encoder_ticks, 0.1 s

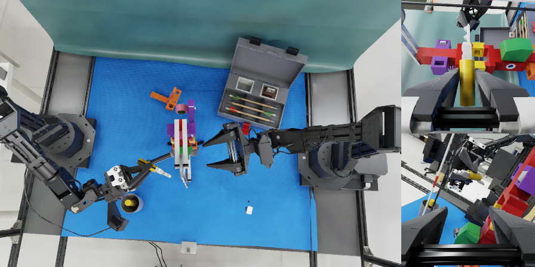R joints -5 -4 53 -29 -62 -6, -52 -42 263, -35 93 11, 86 27 43, 51. L joints -50 -4 44 -84 -84 136, -100 118 272, 51 -86 1, -4 -4 -100, 17. Camera -195 -21 1047, 25 1 -97, 8 -100 1
1995,1998,2651,1712,1345,1981,51,1481,2008,2543,1097,1096,3599,17

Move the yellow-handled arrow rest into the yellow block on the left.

1984,1989,2665,1753,1391,2056,52,1488,2027,2554,1027,1022,3605,0
